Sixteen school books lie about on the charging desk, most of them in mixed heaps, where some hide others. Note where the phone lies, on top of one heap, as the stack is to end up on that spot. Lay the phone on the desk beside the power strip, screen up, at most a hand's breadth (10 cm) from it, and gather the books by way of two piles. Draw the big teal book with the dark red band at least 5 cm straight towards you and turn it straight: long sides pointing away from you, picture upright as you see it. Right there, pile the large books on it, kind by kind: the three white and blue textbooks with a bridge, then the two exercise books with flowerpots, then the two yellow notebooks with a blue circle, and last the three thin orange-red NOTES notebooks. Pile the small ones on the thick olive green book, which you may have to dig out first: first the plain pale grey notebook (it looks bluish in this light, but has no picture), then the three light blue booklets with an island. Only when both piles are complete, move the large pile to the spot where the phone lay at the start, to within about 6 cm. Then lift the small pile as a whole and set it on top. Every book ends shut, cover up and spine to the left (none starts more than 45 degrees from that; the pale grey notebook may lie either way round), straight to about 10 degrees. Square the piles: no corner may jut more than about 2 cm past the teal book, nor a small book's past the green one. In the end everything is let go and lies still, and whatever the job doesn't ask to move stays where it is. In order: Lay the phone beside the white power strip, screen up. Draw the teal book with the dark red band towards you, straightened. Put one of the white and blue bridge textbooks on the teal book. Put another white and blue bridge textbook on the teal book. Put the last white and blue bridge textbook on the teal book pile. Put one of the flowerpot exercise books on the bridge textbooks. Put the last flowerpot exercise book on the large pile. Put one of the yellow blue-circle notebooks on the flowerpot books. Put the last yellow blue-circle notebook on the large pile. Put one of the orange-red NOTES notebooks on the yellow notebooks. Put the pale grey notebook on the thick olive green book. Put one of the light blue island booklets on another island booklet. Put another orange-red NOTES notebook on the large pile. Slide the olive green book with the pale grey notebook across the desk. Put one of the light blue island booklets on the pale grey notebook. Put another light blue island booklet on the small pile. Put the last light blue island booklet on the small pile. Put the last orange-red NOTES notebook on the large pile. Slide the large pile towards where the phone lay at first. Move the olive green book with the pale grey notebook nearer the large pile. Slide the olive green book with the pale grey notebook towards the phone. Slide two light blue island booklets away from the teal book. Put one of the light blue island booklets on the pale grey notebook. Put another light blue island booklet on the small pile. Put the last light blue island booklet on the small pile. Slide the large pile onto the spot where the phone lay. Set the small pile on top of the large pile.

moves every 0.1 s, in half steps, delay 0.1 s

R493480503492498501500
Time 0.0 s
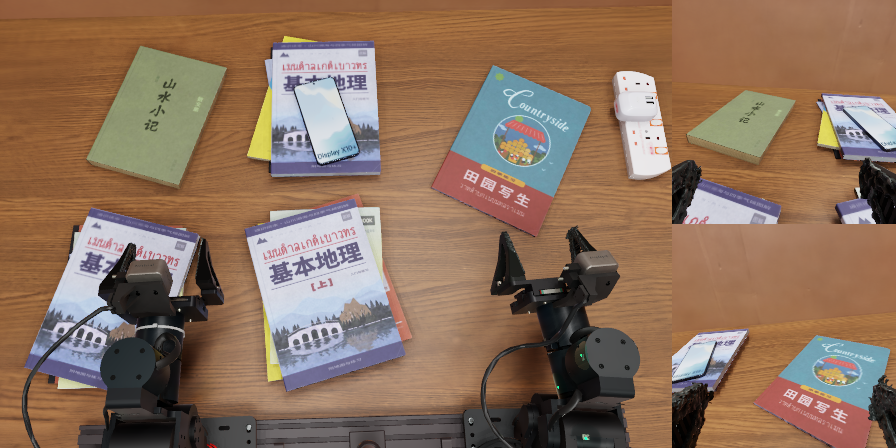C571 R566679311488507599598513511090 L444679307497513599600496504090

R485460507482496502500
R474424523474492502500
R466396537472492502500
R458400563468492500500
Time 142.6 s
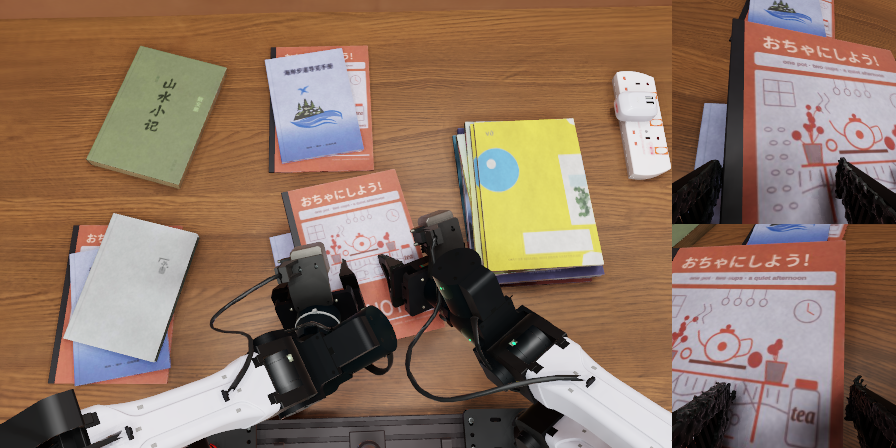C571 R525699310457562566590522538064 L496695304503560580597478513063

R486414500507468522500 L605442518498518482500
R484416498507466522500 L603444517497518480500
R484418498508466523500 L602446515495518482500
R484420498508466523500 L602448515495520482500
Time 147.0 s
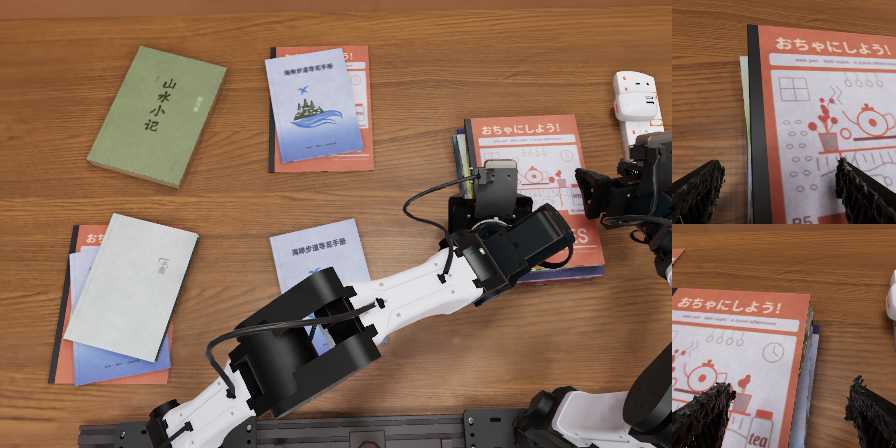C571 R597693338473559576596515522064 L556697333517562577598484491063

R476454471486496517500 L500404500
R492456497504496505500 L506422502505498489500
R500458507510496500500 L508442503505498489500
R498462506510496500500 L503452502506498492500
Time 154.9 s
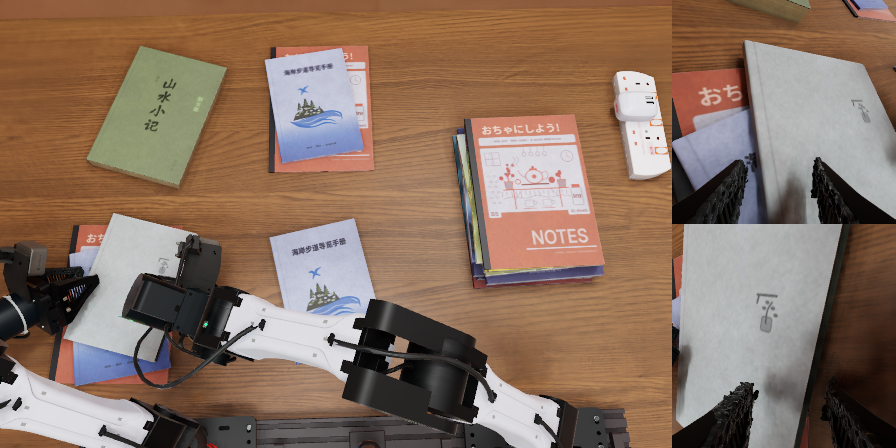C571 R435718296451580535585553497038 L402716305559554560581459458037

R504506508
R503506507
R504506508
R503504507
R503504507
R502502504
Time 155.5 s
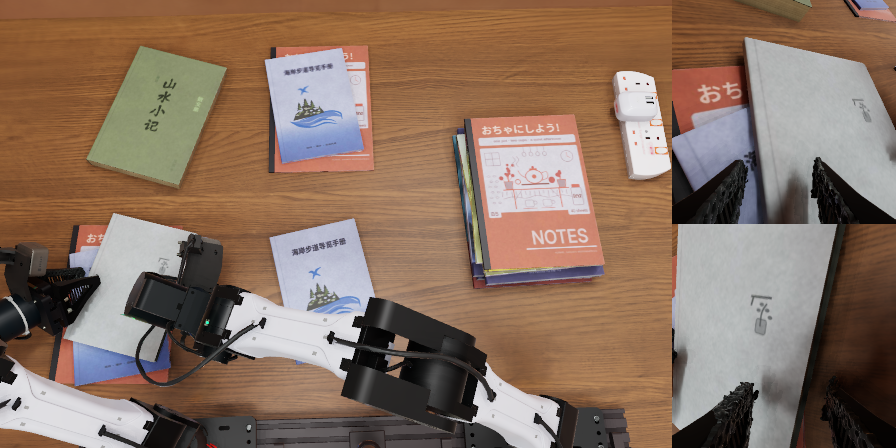C571 R435718297451580534585553497038 L403716305559554560581458459037

R499502502
hold
hold
hold
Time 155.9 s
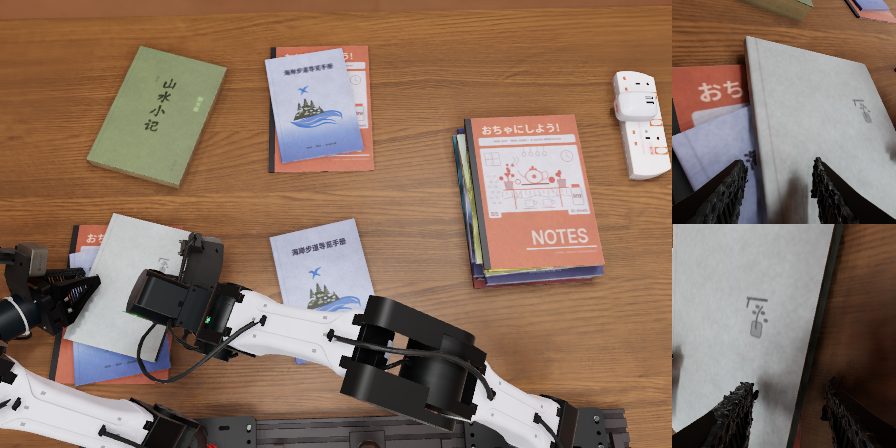C571 R435719297452581534585552497038 L403716304559554560581457460037

R499496502
R499496502
R484496491 L509500494
R470496484 L518502488497502500500
R463484483501498506500 L523502485495502497500
R462470485502498511500 L524506483490506497500
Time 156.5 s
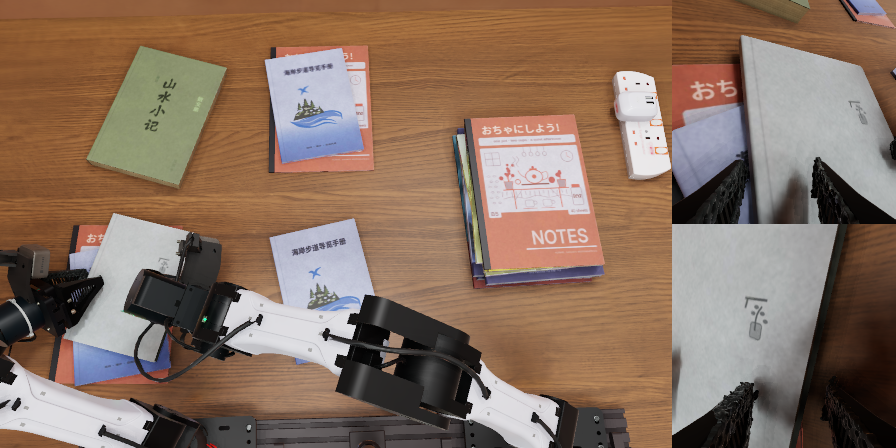C571 R433720297452581533585552497038 L405716304560551562580455460037

R468464487502498511500 L520508485490508500500
R469464488502498511500 L519508484489508502500
R464456489501498516500 L525510481487508498500
R458448487502498518500 L531512478483510496500
R456434486503498520500 L527502480484510498500
R455418488502498521500 L525492481486510500500
R452394488503498524500 L523474482487508501500
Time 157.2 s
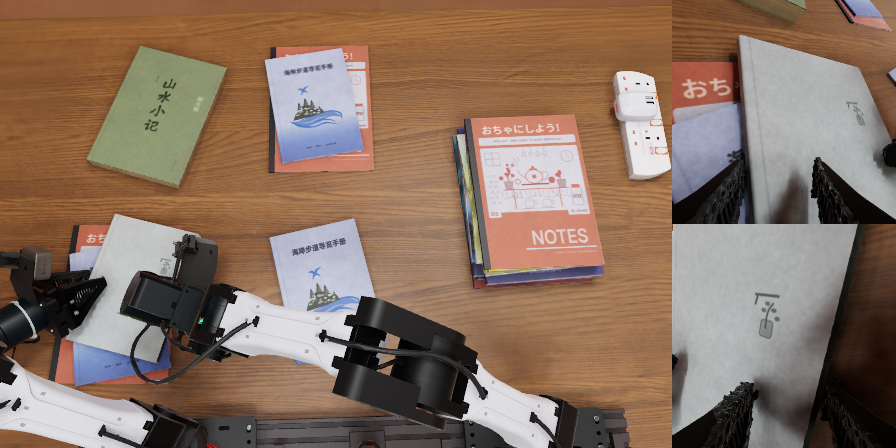C571 R433720297452581533586552497038 L405716303560551561580454461037

R449368489505496528500 L520460485489508502500
R445346491505496531500 L520444492492506501500
R443324491507496535500 L520436497493506500500
R443306504511496537500 L515426513497506500500
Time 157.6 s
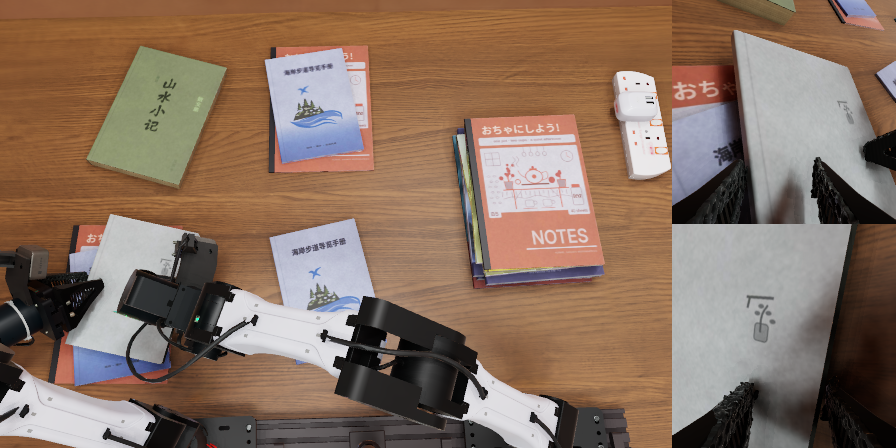C571 R434718296455583532587549497038 L406710302560553560579453462037

R445292515512496538500 L514420529
R450310540517496534500 L518428562502504501500
R453334563521494532500 L524436588504504498500
R456362579525492530500 L529456604504502491500
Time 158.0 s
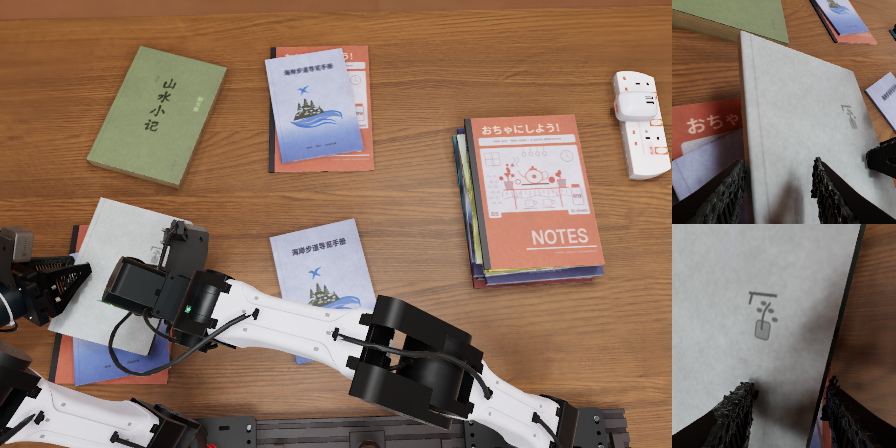C571 R432707301452581535586551498038 L405700309558554561581457460037

R460386587528492527500 L534468607500502486500
R459400589529492525500 L536476609497500480500
R461416590528490522500 L539484608495502477500
R460430584529490518500 L543486609493502475500
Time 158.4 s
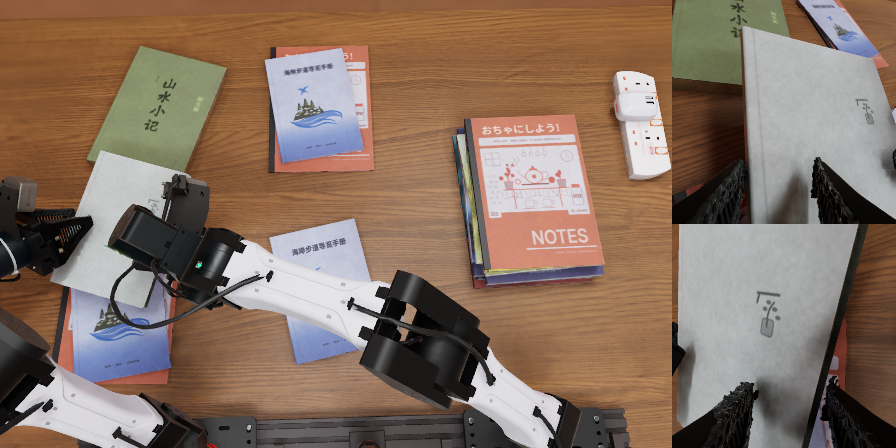C571 R432700321449573545583556504038 L405699329558553562581459458037

R461438583530488516500 L546480611497504476500
R461440580530488516500 L549472615499504477500
R462440578528486515500 L550468616501506478500
R463442577527486514500 L552466617501508478500
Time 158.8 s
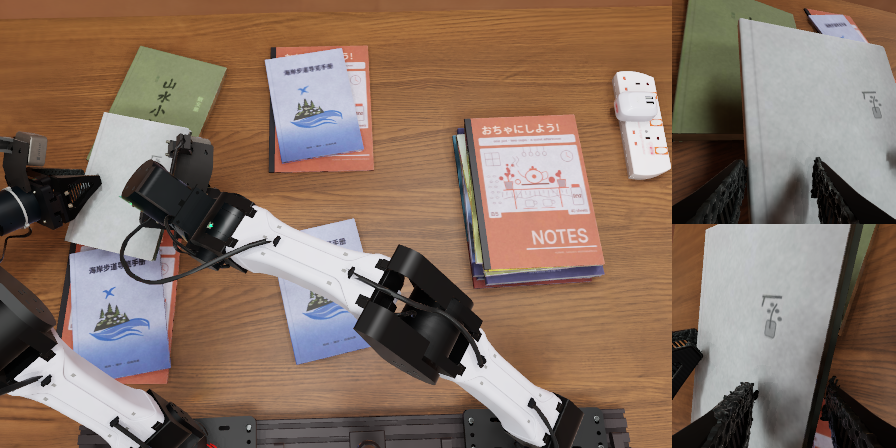C571 R432700336448567553582556510038 L405699344559552561580457459037

R463444577527486514500 L552464617502508480500
R463450574526486516500 L552464617503510482500
R464454572526484516500 L555462617504510483500
R465462566524484512500 L551466615505510486500
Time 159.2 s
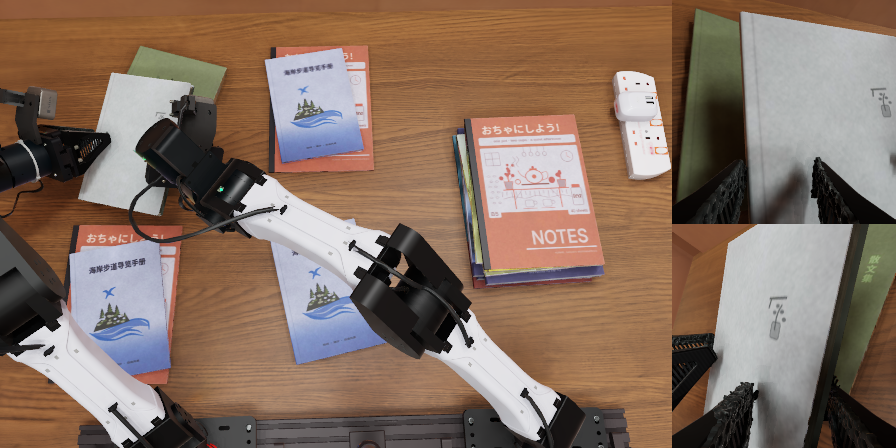C571 R431697355444556561579558519038 L408698363563551559578452459037

R471470565522486511500 L548468609504510488500
R476492559520488509500 L538492595504508491500
R479514554519490508500 L526520582503504495500
R486528537514492505500 L516548550498502496500
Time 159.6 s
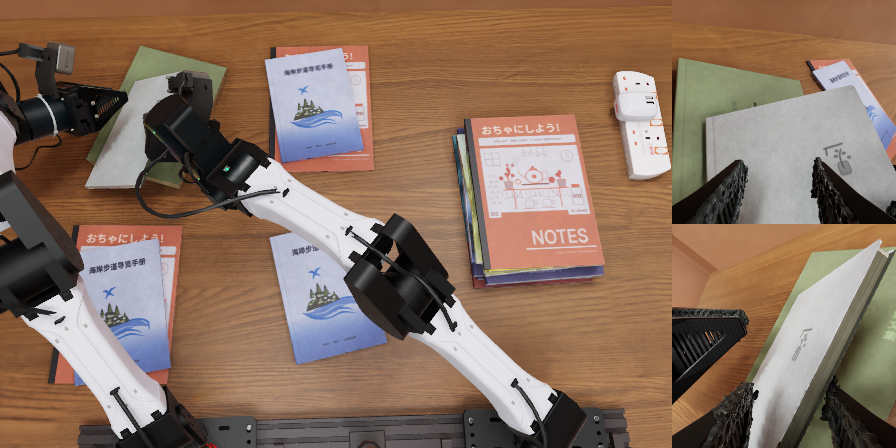C571 R428700364440549563576558527038 L412699377567546558574451455037

R491532520508494503500 L514556529
R490522503505496503500 L514546515497502500500
R486512495503496502500 L514534512499502502500
R489510492 L515528506
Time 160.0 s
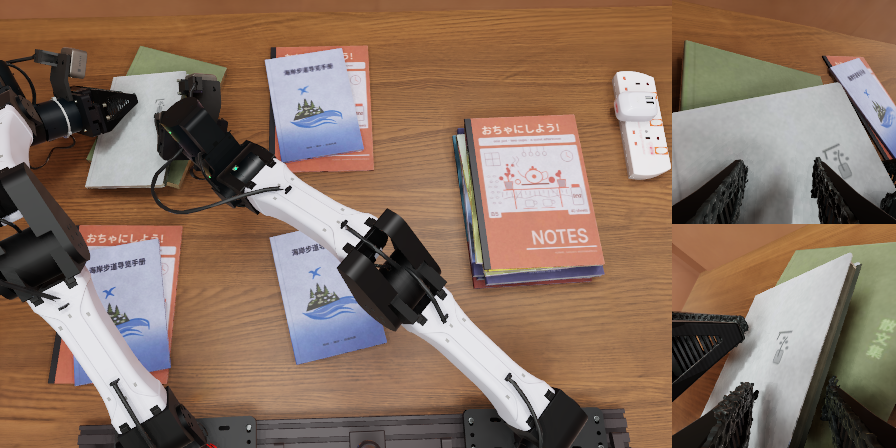C571 R429708368440548564577557529038 L412707379567546558574448456037

R490516490 L517530504494502501500
R503516500501500498500 L502528504494498508500
R514518508500506493500 L486522510497496515500
R524516515501510491500 L471520509498492520500
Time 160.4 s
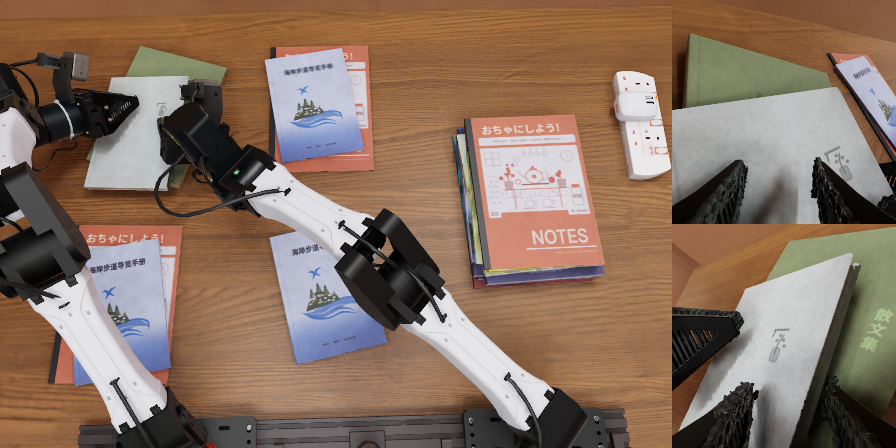C571 R430713368441550563578556528038 L411710380566548558575449457037

R532512520503512492500 L463516511497492522500
R536500515503510495500 L458504522505494521500
R539494508502508497500 L448490532514496522500
R540478502499508494500 L445470540520496524500
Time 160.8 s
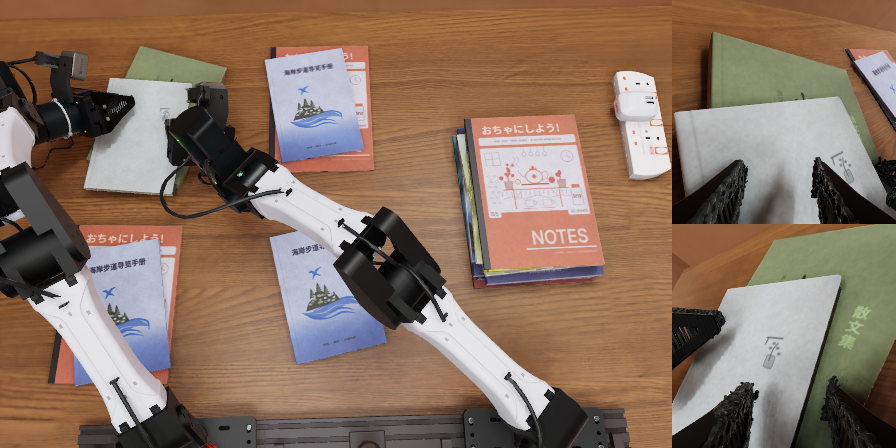C571 R433715369443550565579555527037 L407711382561551560579454459037

R539466503499506494500 L448452542524498525500
R529442504501506496500 L463430538524500522500
R519418504 L474420530521502519500
R509388504505504503500 L499432494495502504500
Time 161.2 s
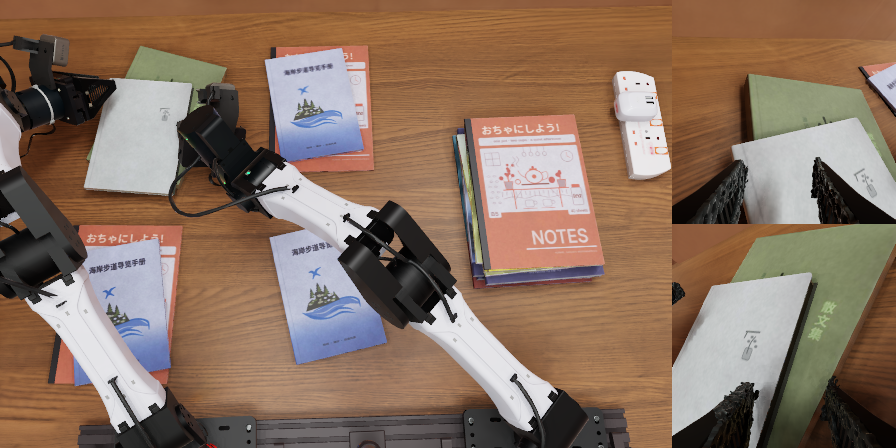C571 R438717368447556564583551523037 L401704387557549566582464456037

R500354507509502509500 L519440462474502492500
R495354511512502511500 L514454473483500496500
R490366515514502515500 L498458499503500507500
R492392511512502514500 L493460507507500510500
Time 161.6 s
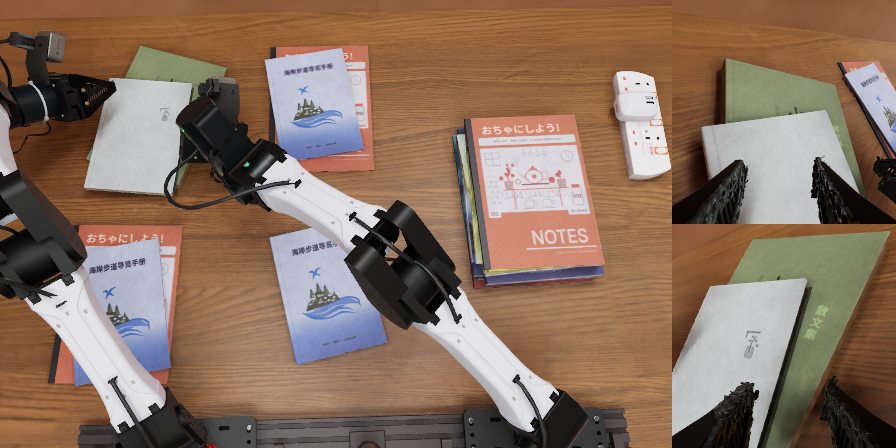C571 R438709368448557564583550523037 L405701381561554558578451462037

R497412508510502510500 L493460507507500510500
R497416508510502510500 L491460509507500510500
R497416508510502510500 L491460509507500510500
R497424508509502509500 L493464507507500510500
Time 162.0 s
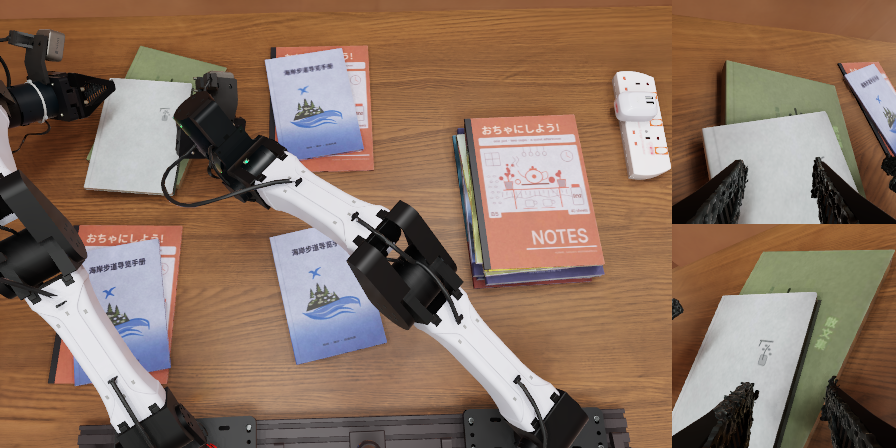C571 R438706368447555565583551524037 L404699382561554559579452462037

R498442506507502507500 L498474503504502508500
R499472504 L499478502505502506500
L498482503507502505500
R500512500 L500492503
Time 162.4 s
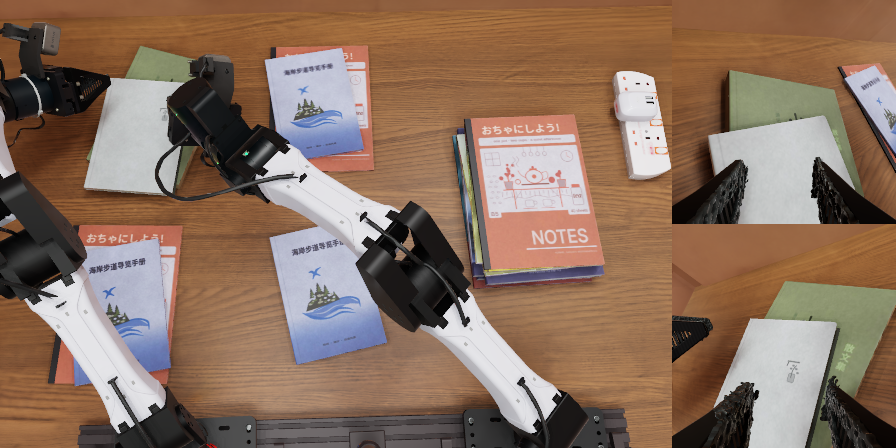C571 R438697369446551567581553525037 L404696382559554559580455461037

R500514500
R500514500
R500512500
R500512500
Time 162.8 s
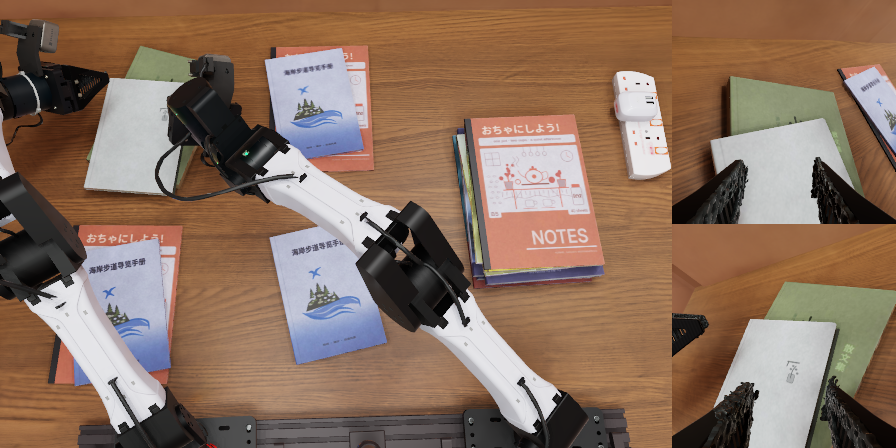C571 R438697369446551567581553525037 L404696382559554560581456460037

R500512500
R500512500
R500512500 L501504498
R500512500 L501504498
R501514498 L501504498
R501512498
R501514498 L503504485498500499540
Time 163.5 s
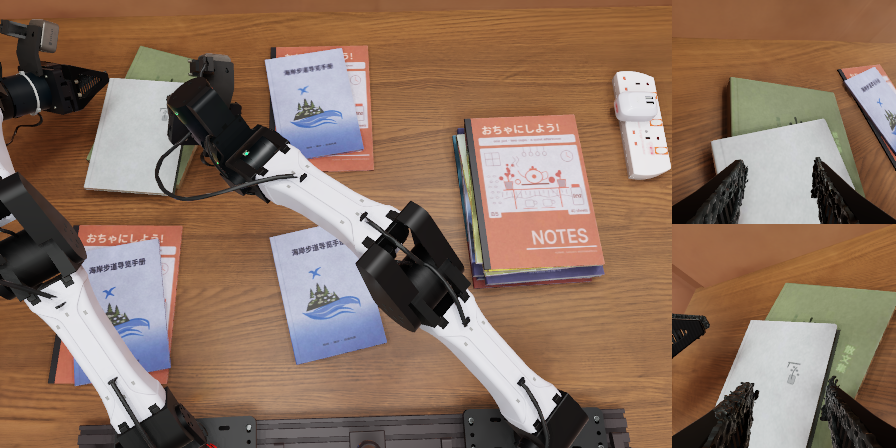C571 R438697369446550567581553525037 L404696382559554560581456460047

R501514498 L505506472498500499540
R501514498 L507506449494498508522
R501514498 L503500433493498517500
R501514498 L500500417487498532500
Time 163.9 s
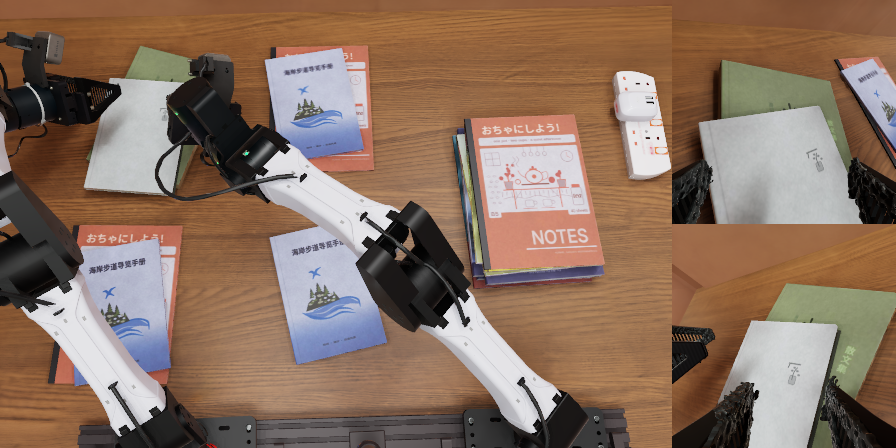C571 R438697369446550567581553525037 L406697373557558558582457462079

R501512498 L499506408483496544500
R501512498 L497516397479496554500
R501512498 L495524389476496559500
R501512498 L495530389473496559500
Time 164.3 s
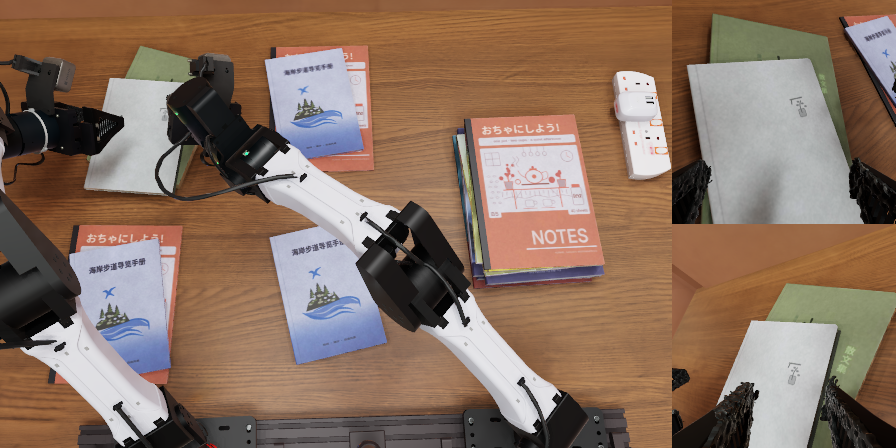C571 R438697369446550567581553525037 L408697359543572554590472465079

R501512498 L495534389471496558500
R501510498 L494536398473496552500
R500506500 L497538407475496546500
L499548428481498533500
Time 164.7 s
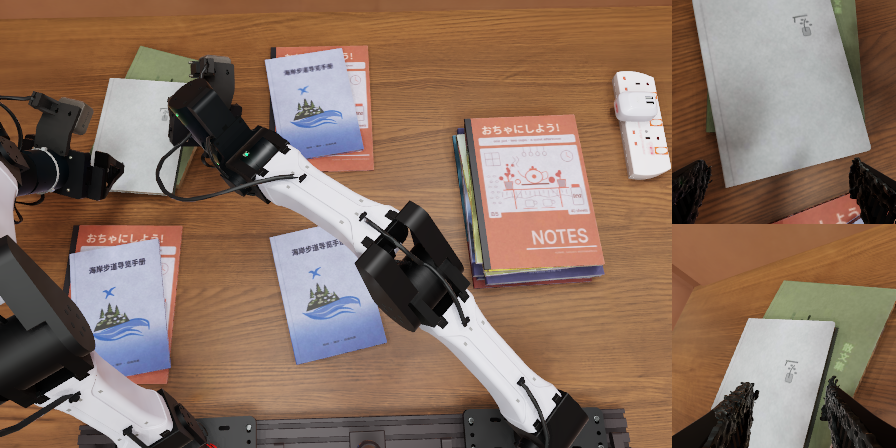C571 R438698369446551567581553525037 L408699342521586547595493469079

L499560443486500520500
L498568464489500509500
R500496500 L501568478489500505500
R500494500 L503564490490500503500
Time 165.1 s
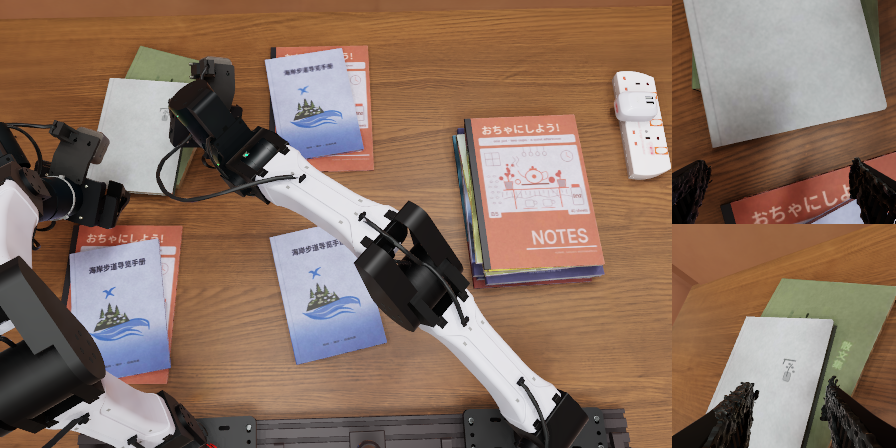C571 R438699369446551567581553525037 L408706336514588545595501469079

R500496500 L504570491490500500500
R500496500 L506572487487500498500
R500496500 L507568483485500497500
R500496500 L508552486488500496500
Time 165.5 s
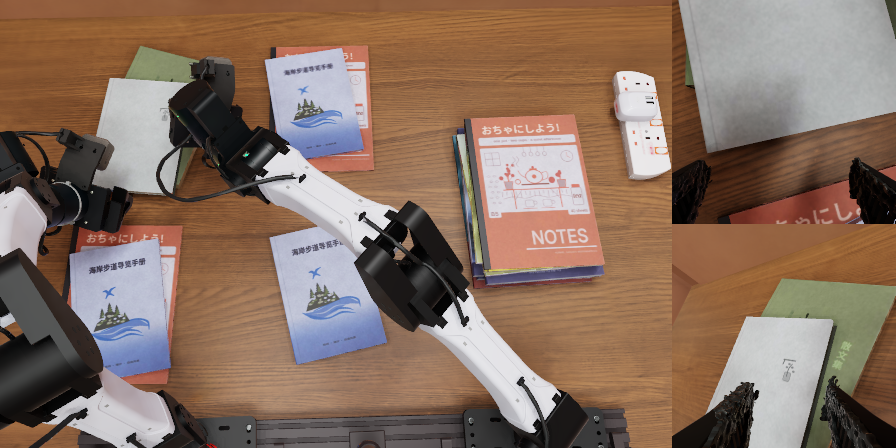C571 R438699369446551567581553525037 L407711336513588545595502469079

R498496499 L505542489490500497500
R500496500 L505536489490500497500
R498496499 L508536489490500497500
R498496499 L508536489490500497500
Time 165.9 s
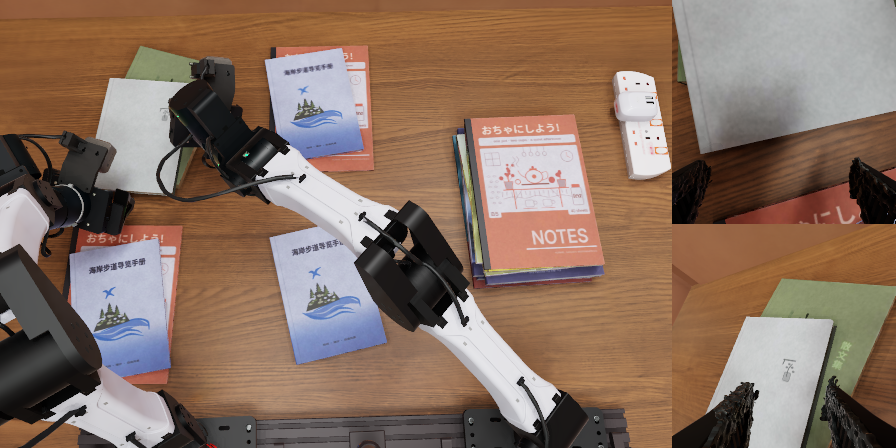C571 R438699369446551567581553525037 L407712336513588545595502469079

R500496500 L508536489490500497500
R498496499 L505530489491500499500
L502518494
R500496500 L500506497
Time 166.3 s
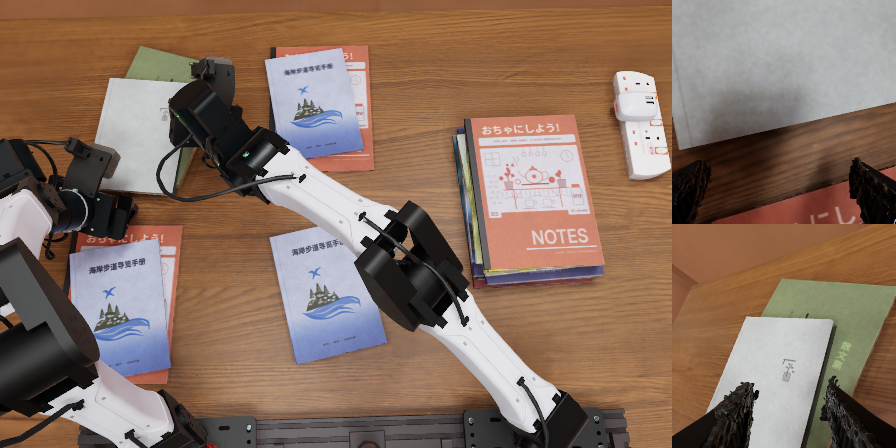C571 R438699369446551567581553525037 L408716334514590542595500469079

hold
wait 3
L507500515
L511500530
L514498542
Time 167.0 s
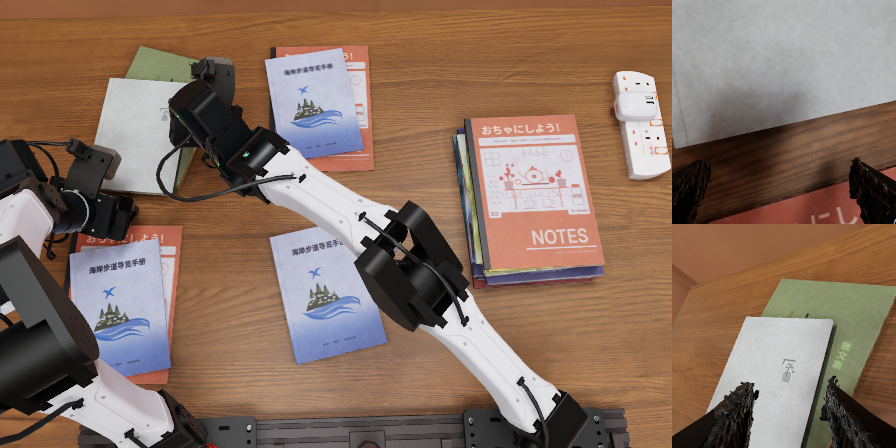C571 R438699369446551567581553525037 L410718335515591539595499468079

L510488556
L506480561504494501500
L508478562506494499500
L511480561506494499500
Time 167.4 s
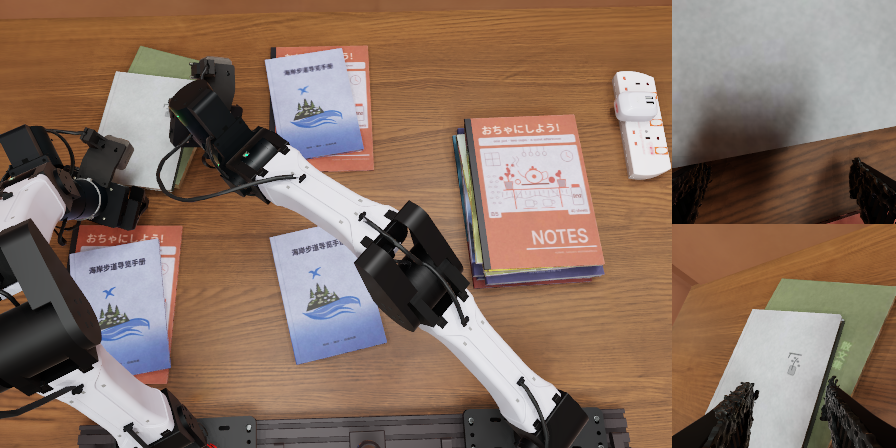C571 R438699369446551567581553525037 L411719341514591539595500467079

L512482560504496498500
L511482554
L510480551504496498500
L508480537506496499500
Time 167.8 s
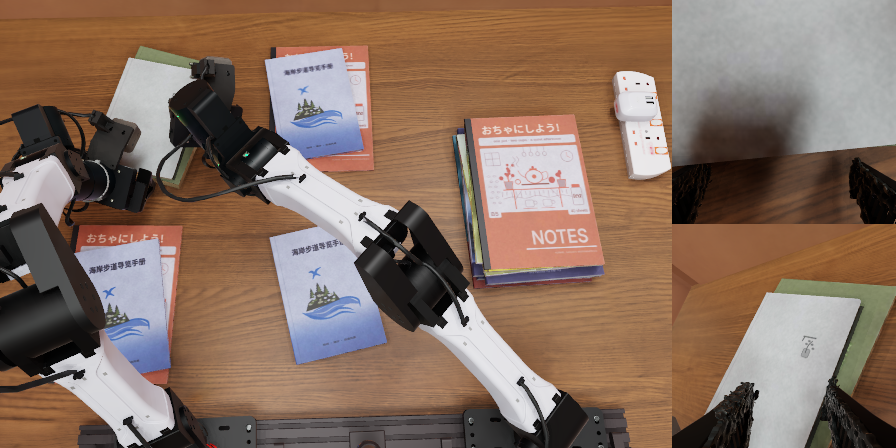C571 R438699369446551567581553525037 L413719348514591539595500468079

L503480527506496499500
L500472514512498496500
L497460505519498494500
L497434500527500492500
